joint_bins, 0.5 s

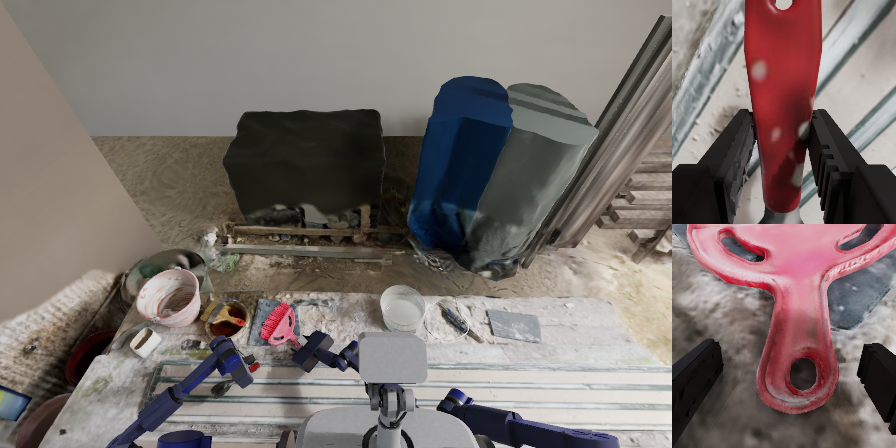R joints -40 118 50 -44 0 27 -8, 477 266 20, 49 61 -62, 79 -61 2, 61. L joints 37 49 -49 -113 -48 98 7, 341 445 85, 3 -4 -100, -81 -59 0, 22. Camera -50 74 1318, 68 3 -74, 3 -100 -2

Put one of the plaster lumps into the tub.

154 110 121 93 187 207 82 188 128 128 128 128 128 128 128 0
